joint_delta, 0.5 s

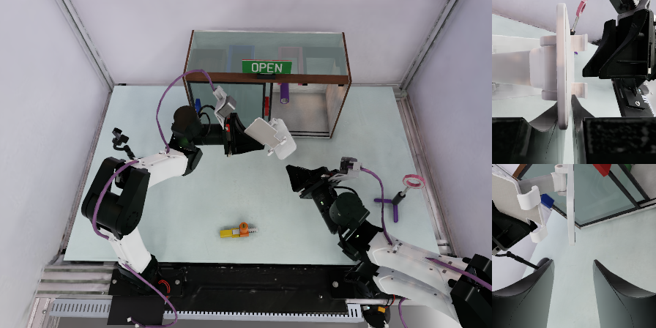R joints 46 52 12 42 24 45, 258 -103 209, 92 38 4, 30 -64 -71, 36. L joints -24 102 56 54 67 -29, 315 -8 239, -2 -100 6, -93 4 35, 5. Camera -169 6 955, 51 2 -86, 2 -100 -2

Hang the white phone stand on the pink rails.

R473542522528474492499 L500500500496500500495
